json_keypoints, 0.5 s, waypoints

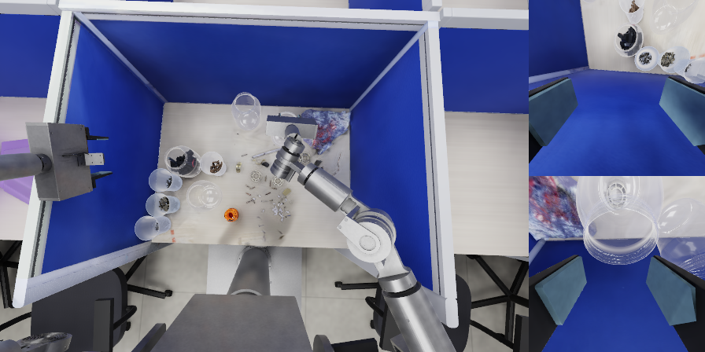R 640 -132 219, 56 -4 -83, 6 100 -1, 60. L 452 372 420, 29 -3 -96, -96 -1 -29, 82. Camera 343 -50 982, 12 0 -99, 2 -100 0
{"right": {"points": [573.1, -126.9, 318.0, 637.9, -171.9, 219.0, 643.0, -91.6, 218.6]}, "left": {"points": [417.4, 375.8, 534.9, 403.5, 372.0, 405.4, 501.1, 372.8, 435.0]}}

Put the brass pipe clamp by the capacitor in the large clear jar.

{"right": {"points": [531.1, -163.2, 315.6, 573.4, -190.3, 203.2, 567.0, -135.5, 201.1]}, "left": {"points": [417.5, 375.8, 535.2, 403.6, 372.0, 405.6, 501.2, 372.8, 435.3]}}
